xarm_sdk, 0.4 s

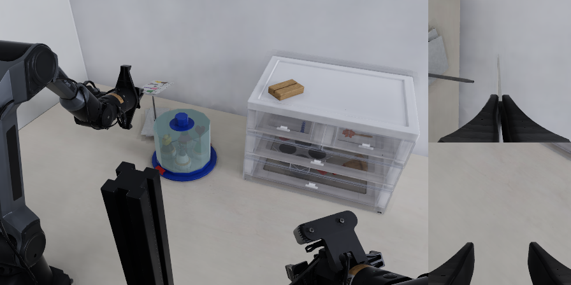R 153 -153 150, 52 49 -70, 68 -73 -1, 45. L 510 373 156, 95 13 -28, 28 4 96, 2. Camera -199 -140 657, 72 30 -62, 38 -93 0
right.set_servo_cartesian([153.4, -152.6, 150.1, -179.6, -45.3, 42.8])
right.set_gripper_position(388)
left.set_servo_cartesian([510.4, 372.9, 155.6, 106.5, 0.1, 98.0])
left.set_gripper_position(19)

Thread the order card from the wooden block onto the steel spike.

right.set_servo_cartesian([153.3, -152.6, 150.0, -179.5, -45.2, 42.8])
right.set_gripper_position(389)
left.set_servo_cartesian([511.0, 375.7, 144.8, 106.5, 0.7, 97.9])
left.set_gripper_position(0)
